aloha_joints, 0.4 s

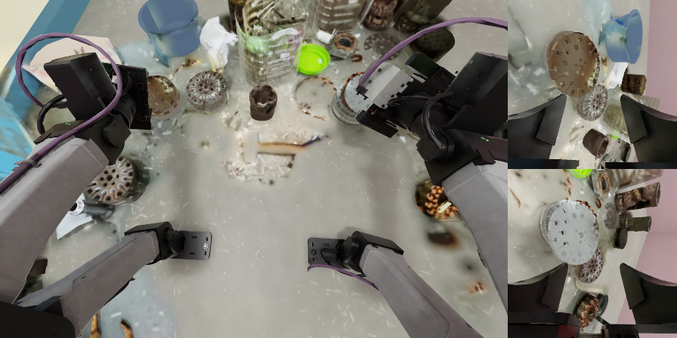R joints -12 64 42 -10 -14 -71, 353 -297 177, 86 6 -51, 48 -42 77, 87. L joints 11 70 40 -3 -14 -71, 366 306 152, 76 38 -52, 62 -21 76, 87. Camera 52 -2 549, 29 5 -95, 5 -100 -3
[0.190, 1.215, 0.706, -0.052, -0.238, -1.232, 1.00, -0.212, 1.115, 0.737, -0.168, -0.248, -1.243, 1.00]

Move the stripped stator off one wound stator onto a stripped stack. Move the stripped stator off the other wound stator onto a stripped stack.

[0.164, 1.098, 0.419, 0.338, -0.285, -1.669, 1.00, -0.230, 0.949, 0.445, 0.147, -0.275, -1.694, 1.00]
